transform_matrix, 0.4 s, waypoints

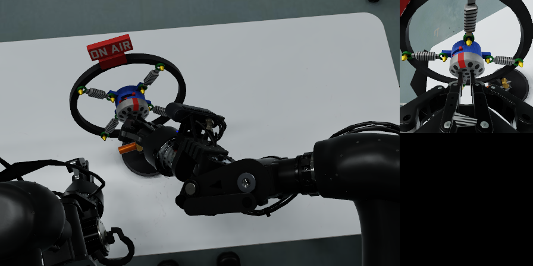R 435 102 236, 64 44 -63, -6 -79 -61, 15. L 379 230 115, 62 11 -78, 76 15 63, 31. Camera 159 14 1044, 28 -4 -96, -13 -99 0
right matrix: 0.769 -0.060 0.636 0.435 -0.426 -0.790 0.440 0.102 0.477 -0.610 -0.633 0.236; gripper: 0.015
left matrix: -0.184 0.764 0.619 0.379 0.983 0.146 0.113 0.230 -0.004 0.629 -0.778 0.115; gripper: 0.031

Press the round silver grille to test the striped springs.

right matrix: 0.771 -0.059 0.635 0.403 -0.424 -0.791 0.441 0.097 0.476 -0.609 -0.635 0.246
left matrix: -0.184 0.764 0.619 0.379 0.983 0.147 0.112 0.230 -0.005 0.629 -0.778 0.115; gripper: 0.032
